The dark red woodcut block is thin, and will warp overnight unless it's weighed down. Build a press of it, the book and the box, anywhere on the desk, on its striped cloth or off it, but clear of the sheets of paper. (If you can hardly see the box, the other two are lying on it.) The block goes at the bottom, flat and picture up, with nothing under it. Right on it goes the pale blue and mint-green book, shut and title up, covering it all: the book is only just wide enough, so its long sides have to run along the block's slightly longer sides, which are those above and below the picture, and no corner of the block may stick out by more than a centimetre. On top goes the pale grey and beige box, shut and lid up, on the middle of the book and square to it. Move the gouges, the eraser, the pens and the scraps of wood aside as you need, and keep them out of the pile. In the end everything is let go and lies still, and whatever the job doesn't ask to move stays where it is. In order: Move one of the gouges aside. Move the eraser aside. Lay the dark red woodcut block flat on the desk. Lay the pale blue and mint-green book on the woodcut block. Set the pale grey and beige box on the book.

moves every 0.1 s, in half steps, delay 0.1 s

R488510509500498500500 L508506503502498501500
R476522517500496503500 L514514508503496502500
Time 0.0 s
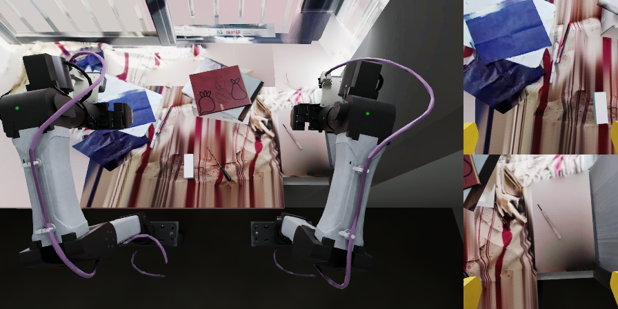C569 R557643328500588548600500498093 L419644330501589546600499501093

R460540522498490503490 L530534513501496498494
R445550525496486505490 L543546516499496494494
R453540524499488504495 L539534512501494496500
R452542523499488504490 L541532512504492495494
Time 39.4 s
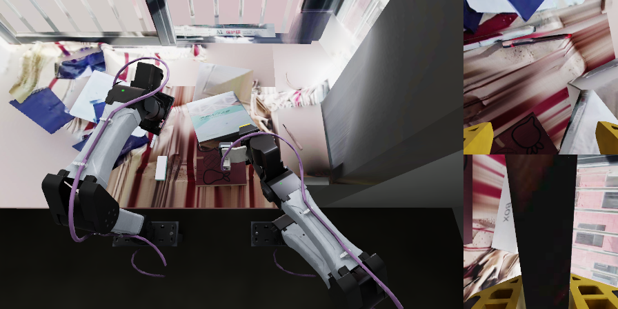C569 R511671333469545584486411543023 L445677349499593538539466586071

R499356524547506527490
R500500500500500500490
hold
R499496502
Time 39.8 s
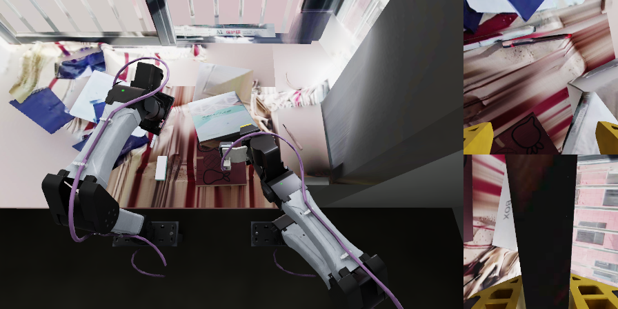C569 R511671333470546584486411544023 L445677349499593538539466586071

R502496501
R502496501
R502496501
R502496501
R502496501
R502496501
R502496501
R502496501
R502496501
R502496501
R502496501
R499496502
R499496502
R499496502
R502496501
R502496501
R498464496509504505490
R495432491517508511490
R493422467516520512490
R489414446516526512490
R492416455517524514490
R492422455516530515490
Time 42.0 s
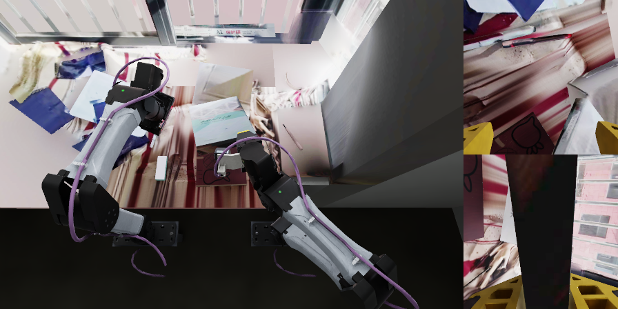C569 R509670326476548585486412546023 L445677349499593538539466586071

R490426451515538517490
R491426453515542517490
R493432457518546522490
R500432462523552528490
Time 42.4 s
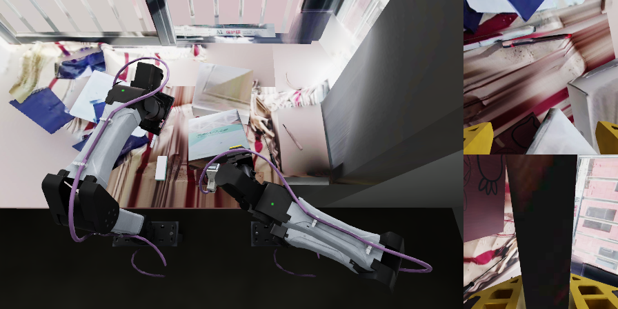C569 R504669312486554583481416551023 L445677349499593538539466586071

R501450483523548536490
R498464503522538540490
R495478516520530543490
R491482521520524536490
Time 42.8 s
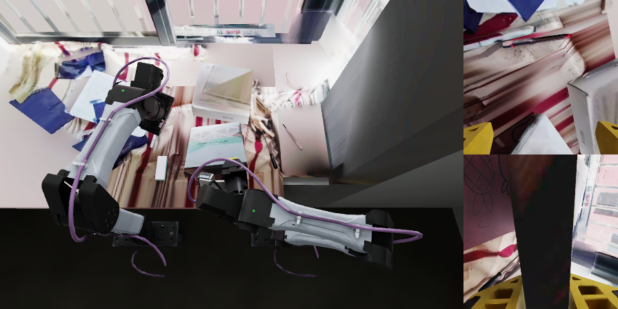C569 R503672306493556583492417555023 L445677349499593538539466586071

R496490528522518524490
R498488532522516517490
R495476532522514517490
R493468528520510516490
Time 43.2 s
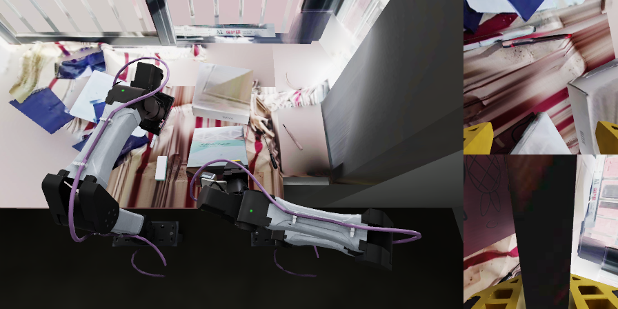C569 R504676306496557582494418557023 L445677349499593538539466586071

R493468522520508513490
R496472518517506511490
R499474514517506508490
R503478512515504504490
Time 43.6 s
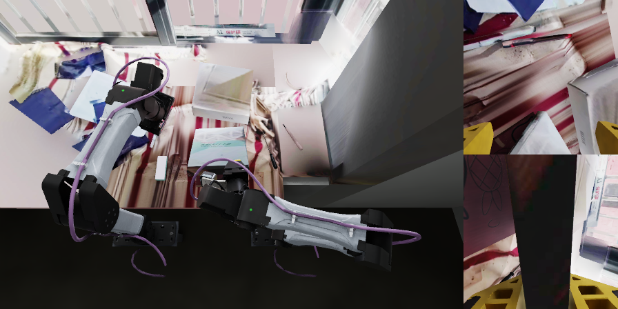C569 R504677306496558581494419558023 L445677349499593538539466586071

R506478512515504504490
R505476514516506505490
R505476514516506505490
R505476514516506505490
R505476514516506505490
R505476514516506505490
R505476514516506505490
R505476514516506505490
R505476514516506505490
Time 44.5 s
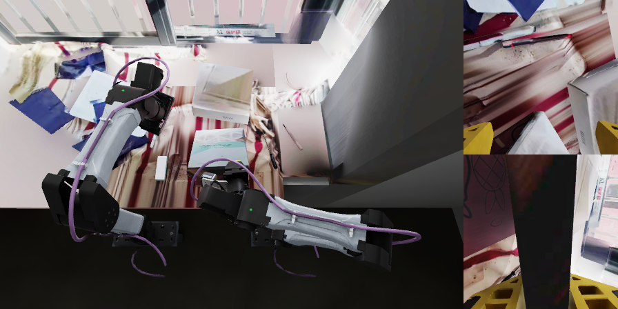C569 R505677306496559581493419559023 L445677349499593538539466586071

R505476514515506504490
R500474513513504505490
R497476510511504506490
R495480509509502507490
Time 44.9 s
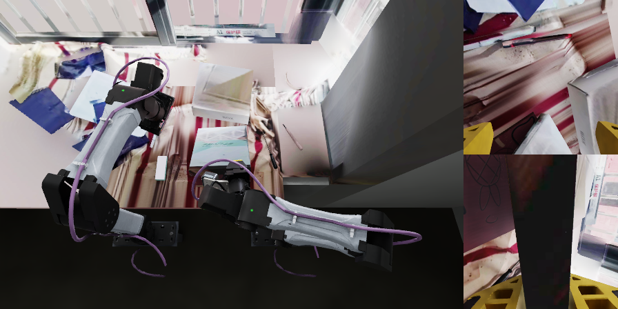C569 R506677306498557582493418557023 L445677349499593538539466586071

R494482508509502507490
R494482508508502506490
R494482508508502506490
R493482509508504506490
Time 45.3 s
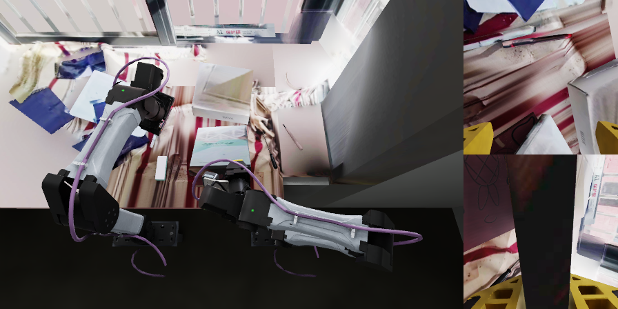C569 R506677306497557582493418556023 L445677349499593538539466586071

R493482509508502506490
R493482509508502506490
R493482509508502506490
R494484508508502506490
R492484507509504507490
R494484508508504506490
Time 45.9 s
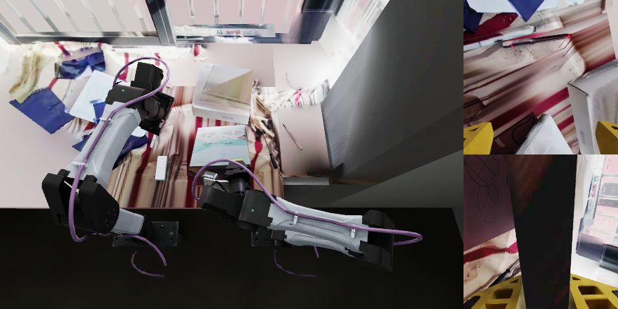C569 R506676307497556583493417556023 L445677349499593538539466586071

R495486506507504508490
R495488506505504507490
R493488505505502507490
R493488505505502507490
R493488505505502507490
R493488505505502507490
R493488505505502507490
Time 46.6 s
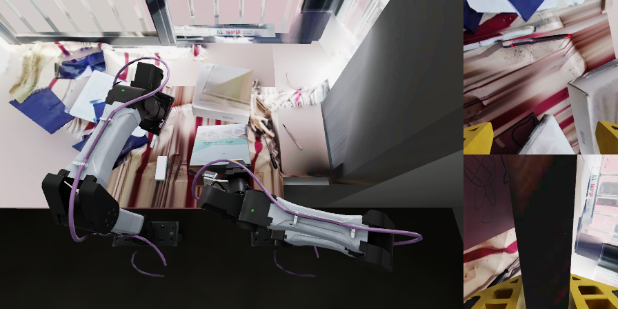C569 R506676307498555583493417555023 L445677349499593538539466586071

R495488506505502507490
R496490505503502505490
R498494503
R499494502
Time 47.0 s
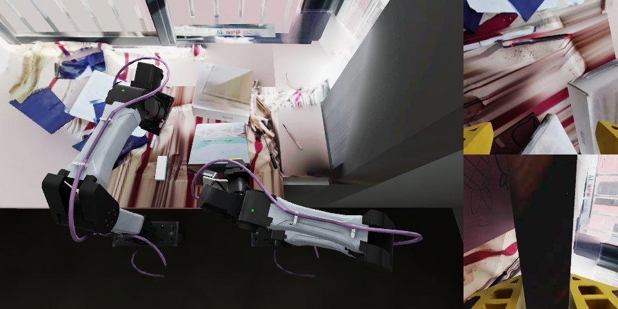C569 R505675307497554584495416554023 L445677349499593538539466586071

R499496502
R499496502
R499496502
R500496500
R500496500
R500496500
R500496500
R488488503500498500490
R476480504501496498490
R468488505501496493490
R461496508497496488490
R466522504493500492490
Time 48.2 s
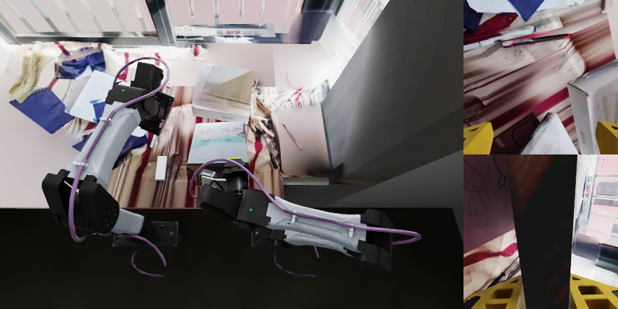C569 R504675308498554584493416554023 L445677349499593538539466586071

R471544498488500499490
R491542493487500510490
R507540488487500520490
R520554478479500517490
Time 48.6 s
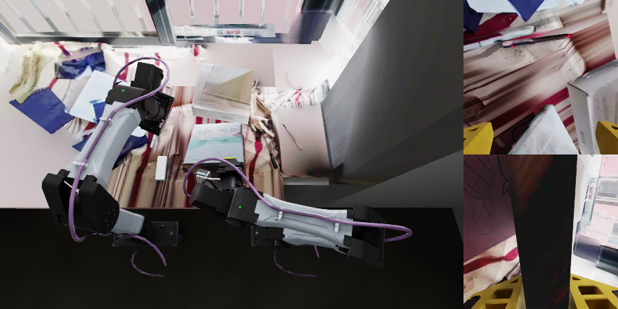C569 R501678309499555584493417555023 L445677349499593538539466586071

R526560470473500515490
R521574463464500500523
R521594453457498487523
R522600449454496477518
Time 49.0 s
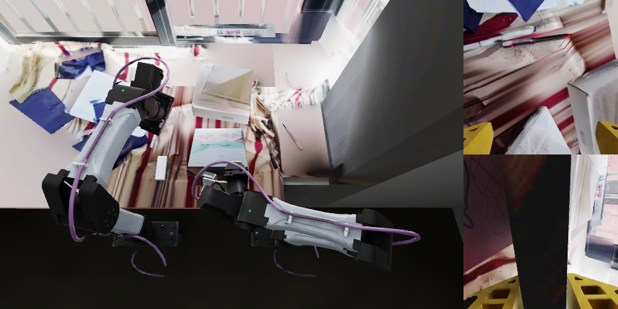C569 R504681307495557582501418557035 L445677349499593538539466586071

R519628446447494477517
R518650445440494479516
R518634448446494481508
R513630447447494487506
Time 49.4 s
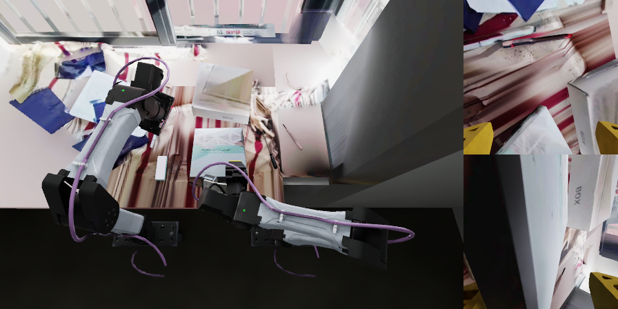C569 R504691305498564577501423564061 L445677349499593538539466586071

R513630447447494489506
R519622449450492486500
R523618434451490482500
R520610422452488483500
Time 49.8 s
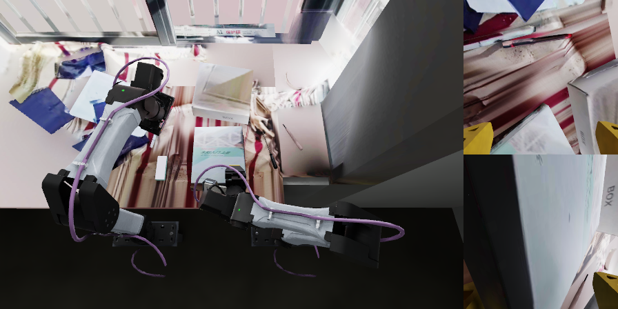C569 R504701303498570571502429570067 L445677349499593538539466586071

R528586415458490475500
R539560411463492469500
R544518418467496474500
R550486433471500475500
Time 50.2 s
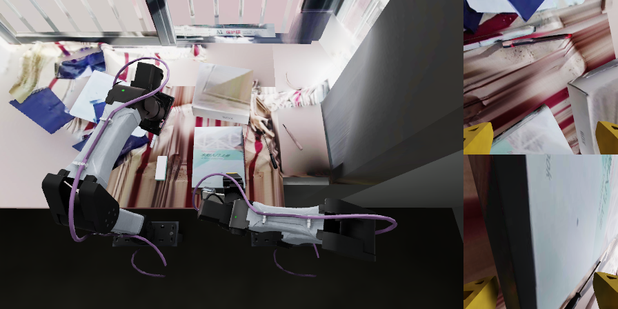C569 R502705297494573569500431573067 L445677349499593538539466586071

R559474447462510478500
R575484452451514475500
R586510461442522470500
R591530465434526471500
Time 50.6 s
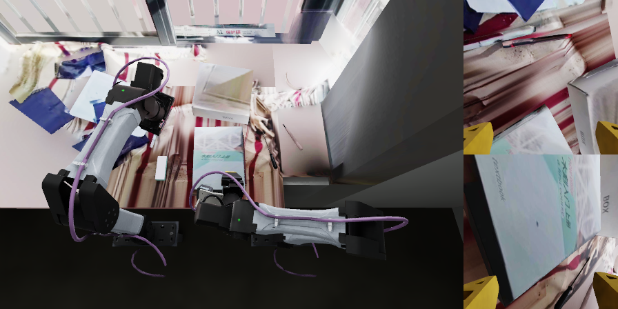C569 R500692296490572569513432573067 L445677349499593538539466586071

R585540463429524475500
R574540457426520480500
R565536452425518489505
R558534449424518496505
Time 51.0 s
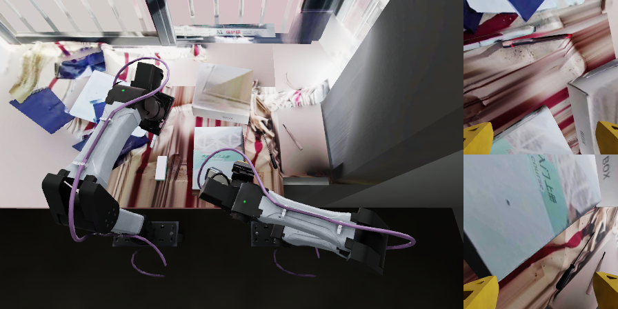C569 R508689303502580559533443575069 L445677349499593538539466586071

R552534447425518502500
R544532443425518508500
R538532441428516515500
R532532439428516520500
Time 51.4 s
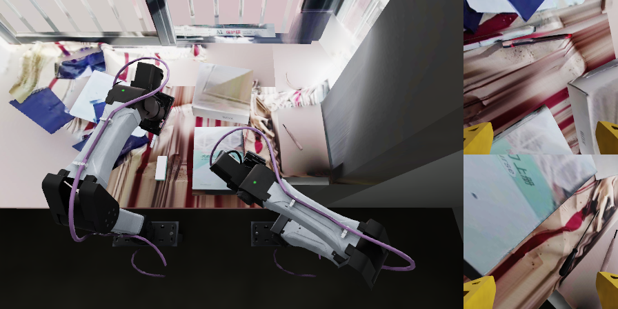C569 R514686308505586551551454573072 L445677349499593538539466586071

R527532440431516527500
R520528439433516531500
R514526440437514535500
R507524439441512540500
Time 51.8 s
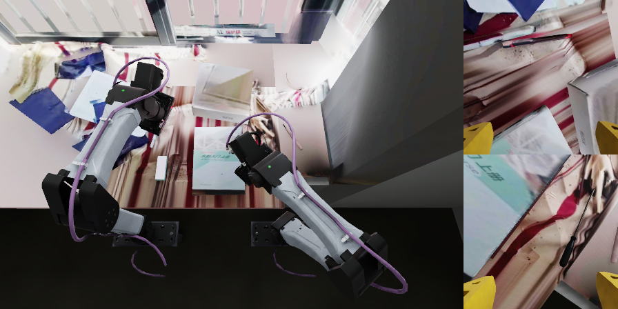C569 R522684312503590543571468563072 L445677349499593538539466586071

R496528434444502535500
R484528429447494532500
R475532432453488524500
R474534439458488518500
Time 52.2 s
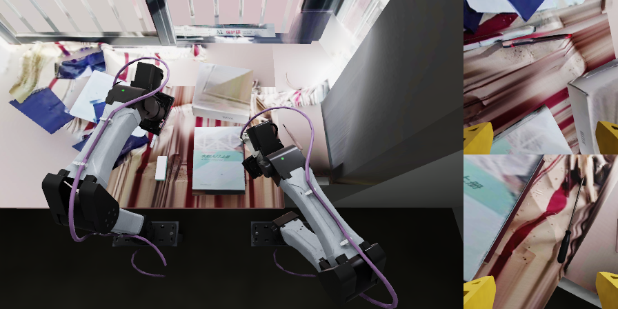C569 R526683315499592540581477554072 L445677349499593538539466586071

R474536442462486513500
R475538447465488513500
R476538453466488511500
R479540458467490510500
R481542460468490508500
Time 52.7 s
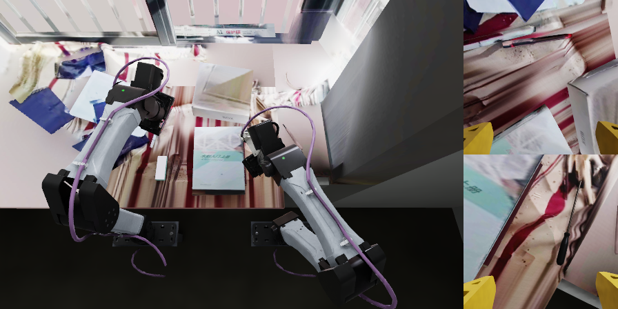C569 R526682316499591542582477553072 L445677349499593538539466586071

R479544456465490508500
R478548450463488509500
R476550446461488510500
R476550443459488511500
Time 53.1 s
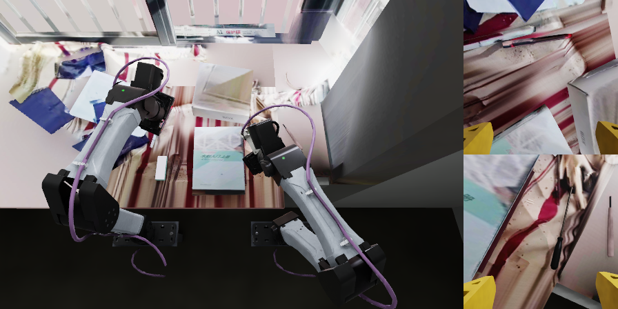C569 R527681318501589545582474551072 L445677349499593538539466586071

R477552442459486511500
R476552440459486511500
R476552440459486511500
R476552440459486511500
R476552440456486511500
R476552440456486511500
R476552440456486511500
R474552439457486512500
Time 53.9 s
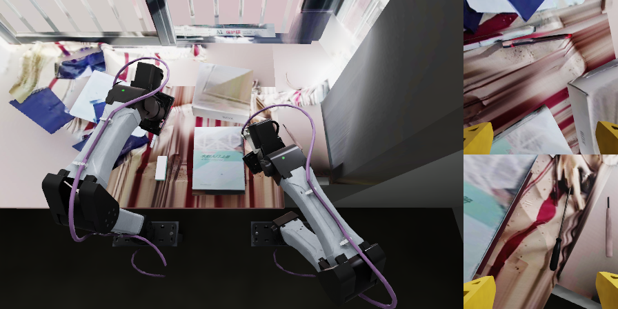C569 R527681319501589545582473550072 L445677349499593538539466586071

R474552439457484512500
R476546440460486512500
R475544437460486512500
R475544437460486512500
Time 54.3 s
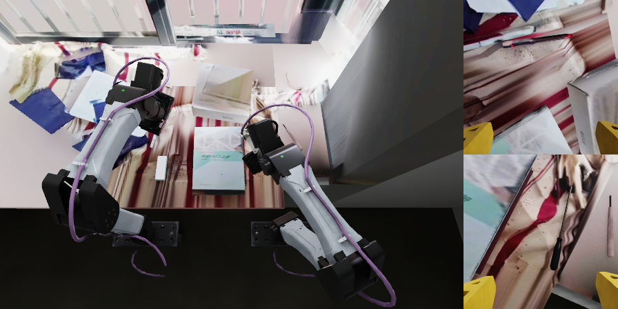C569 R527682319502590544582474550072 L445677349499593538539466586071

R477544439460486512500
R477544439460486512500
R477544439460486512500
R476544440462486513500
R474544439462486513500
R475544437460486512500
R477544439460486512500
R500500500500500500500
hold
R494504495
R484514478487492507500
R481520470481490511500
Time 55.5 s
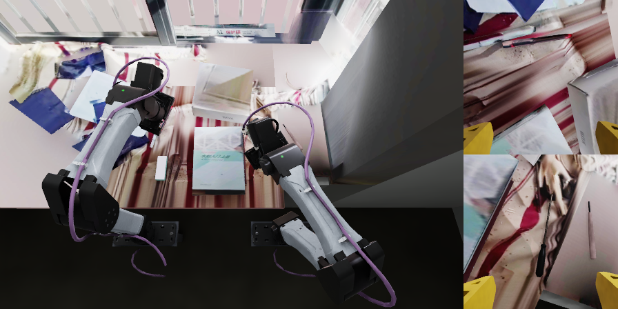C569 R530680323508585552583465544072 L445677349499593538539466586071

R479522466477488513500
R476524463477488513500
R476524463476488514500
R476524463476488514500
R463542446461486520500 L504490495504504498500
R453558427448484528500 L507480491508508496500
